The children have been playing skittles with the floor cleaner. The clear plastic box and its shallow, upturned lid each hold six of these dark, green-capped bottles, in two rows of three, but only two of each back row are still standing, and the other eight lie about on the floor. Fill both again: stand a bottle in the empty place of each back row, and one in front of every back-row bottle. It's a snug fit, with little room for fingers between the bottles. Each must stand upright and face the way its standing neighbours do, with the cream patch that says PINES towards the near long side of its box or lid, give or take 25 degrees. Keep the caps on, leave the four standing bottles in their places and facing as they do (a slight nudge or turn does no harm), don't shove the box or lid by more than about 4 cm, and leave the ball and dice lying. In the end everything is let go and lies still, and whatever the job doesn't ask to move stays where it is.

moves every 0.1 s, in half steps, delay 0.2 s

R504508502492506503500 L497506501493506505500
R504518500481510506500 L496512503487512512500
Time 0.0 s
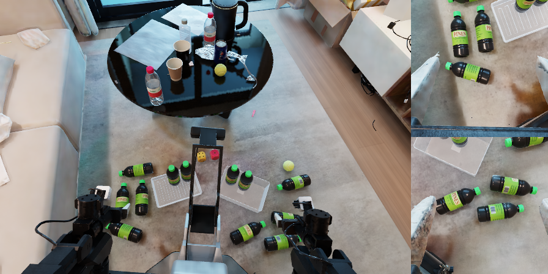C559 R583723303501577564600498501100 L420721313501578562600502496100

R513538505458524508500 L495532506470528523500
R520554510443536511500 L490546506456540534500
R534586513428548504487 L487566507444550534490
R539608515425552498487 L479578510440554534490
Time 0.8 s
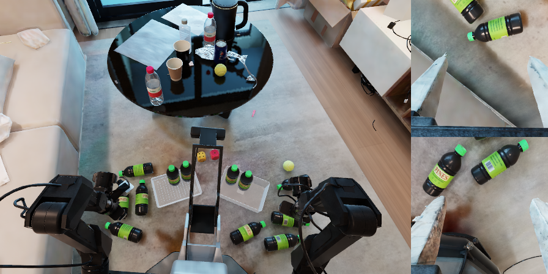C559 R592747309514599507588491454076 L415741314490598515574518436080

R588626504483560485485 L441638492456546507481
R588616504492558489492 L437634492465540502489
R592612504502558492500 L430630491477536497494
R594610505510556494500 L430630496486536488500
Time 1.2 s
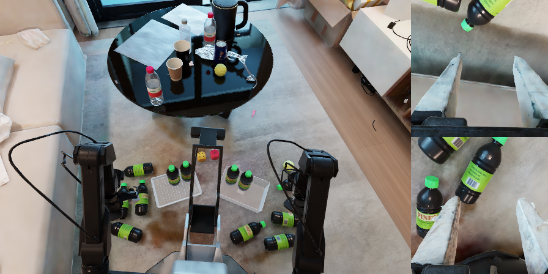C559 R607772312522596483559473424051 L406767314482598487541496409052

R596608502516558499500 L426628491495540484500
R596608502521560504500 L424626491503546481500
R590598499524562510500 L429610489513552480500
R581588499529562517500 L437598491519558476500
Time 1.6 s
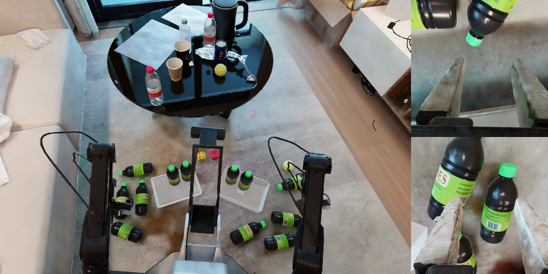C559 R624793315515598485522481404049 L394792314488598485508486401048

R559558494521544515500 L457562492515542483500
R539532490512526511500 L470536494511524492500
R517512497506512505500 L487512504508512497500
R509504500 L491504504
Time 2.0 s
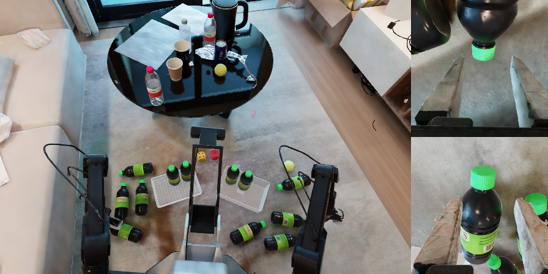C559 R637808315501600498487498401049 L384808312499600497472497404048

L495500504
L496500503
hold
hold
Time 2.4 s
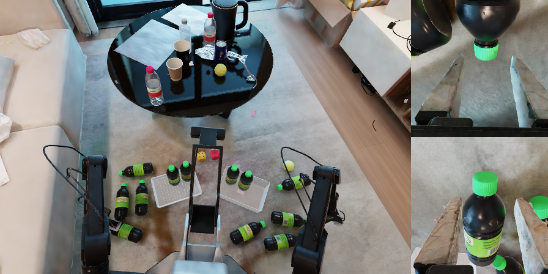C559 R638809315500600500484500401049 L384809313500600499469499405048

hold
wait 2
R500514500500500500495 L496514503
R499528502500500500495 L491526504
R499558502500500500494 L489556504498502499495
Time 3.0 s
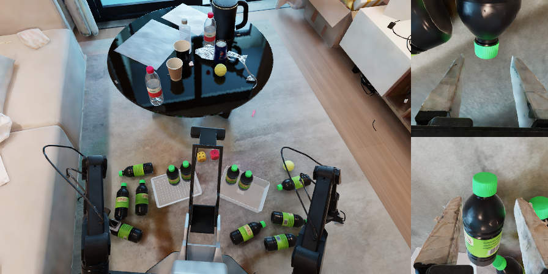C559 R638809315500600500484500401048 L383809313500600500469500405048

R496582503 L490578502498502499495
R494574499 L498572499498500499494
R492552498 L505552496
R496524500498500499495 L505524496498500499491
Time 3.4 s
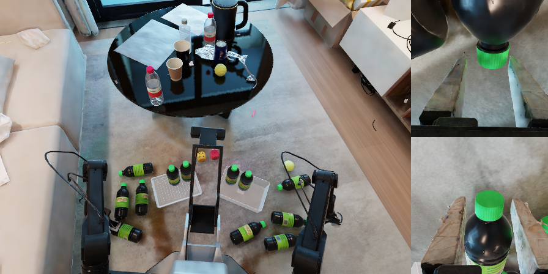C559 R639820316500600501483501401041 L380820315500600501468501405043

R498510504500500500495 L502508501500500500491
R496504503500498500491 L503502499500500500491
R497502501500498500491 L502500501500500500491
R496502500500500500491 L503500499498500499491
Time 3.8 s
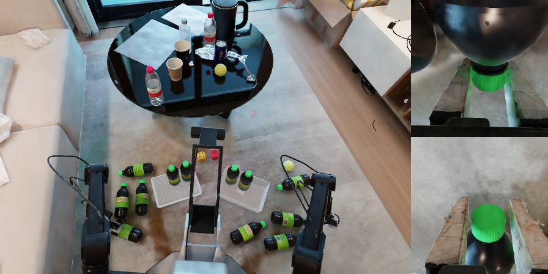C559 R639824316500600500483500401035 L380825314500600500469500405032

R496502500498500499491 L503500499498500499495
R497502501500500500495 L502500501500500500495
R497502501499500502495 L502500501500500500495
R496486500499500502495 L503484499500500500506
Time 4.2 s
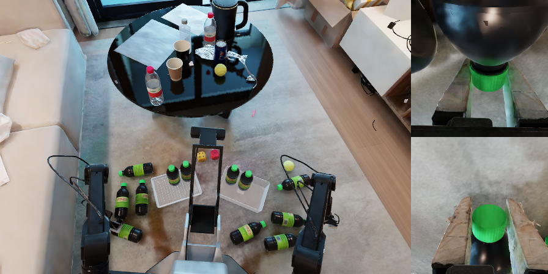C559 R639824316500600500483500401030 L380825314500600500469500405030

R497468501500500500506 L503468499
R497426501501500503500 L503426499497500496500
R498392504502500505500 L502394501497500492500
R494366504501502507500 L506368501496498489500
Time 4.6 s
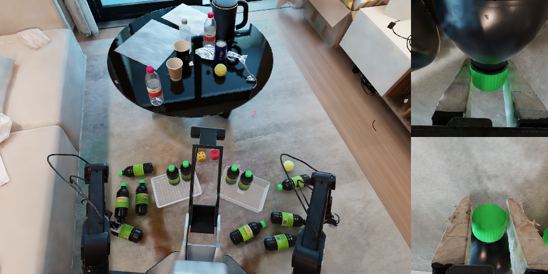C559 R637821316499600500484500401031 L382821314501600500468500405031

R488358505503502508500 L513358500496498489500
R452376511503502508500 L548378486496498489500
R425400516504502506500 L574402475496498489500
R404436516502500505500 L596440466496500491500
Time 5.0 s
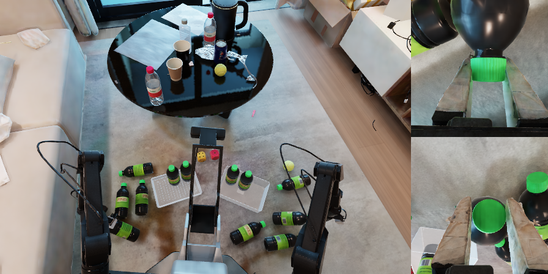C559 R633798317493600501484500401031 L385798313509600497468500405030

R400464516 L597466464
R427460512 L571460475
R449444508 L550442481498502495500
R483412503 L521412495
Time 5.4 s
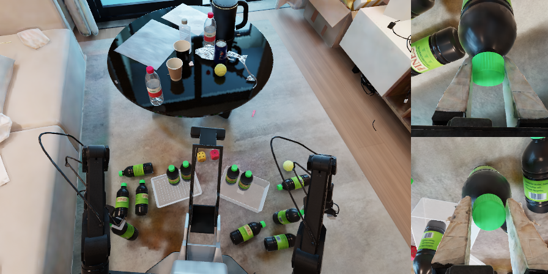C559 R617786320491600502484500401031 L401787308512599495468499405030

R500390504 L509392500
R508406506 L499410502
R505436507 L497438505
R504468505 L499470502
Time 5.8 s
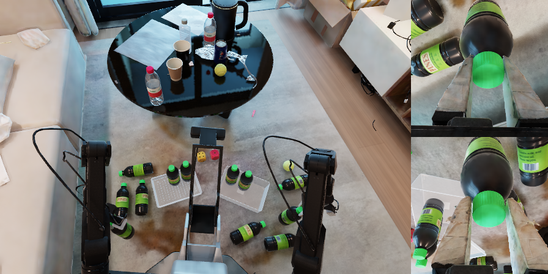C559 R612771319489599501484499401031 L405771306514599494467499405030

R504484505 L499488497
R504492505
R504494502
R503494504
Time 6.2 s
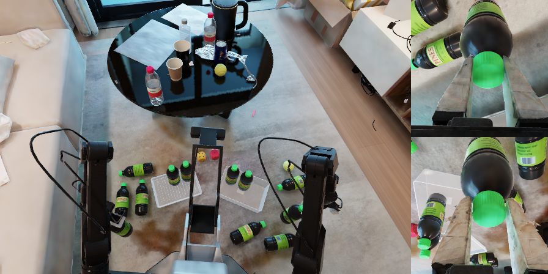C559 R612766320489599501484499401030 L405766307513599495468499405030

R503494504
R504496502
R502496501
hold
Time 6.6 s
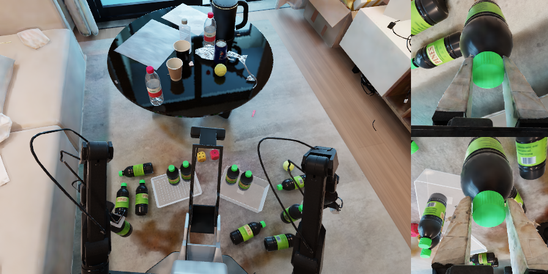C559 R612765320489599501484500401030 L405766307513599495468500405030

hold
hold
hold
hold
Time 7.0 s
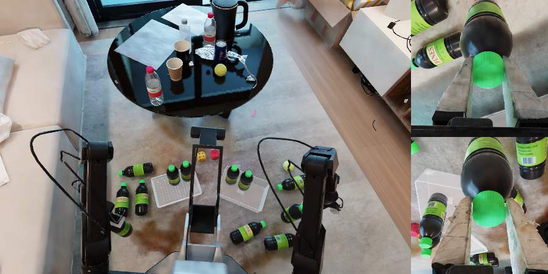C559 R612765320490599501484500401030 L405765307514599495468500405030

R493498505502490501490 L508500506500492500490
R484498510503480499490 L518500514498484499490
R460494522505454498490 L538502526497472501490
R438490529507434499490 L553504538496460503490
R423488537509422500490 L571506554499452502490
R418488537507416499490 L583506562497442501490
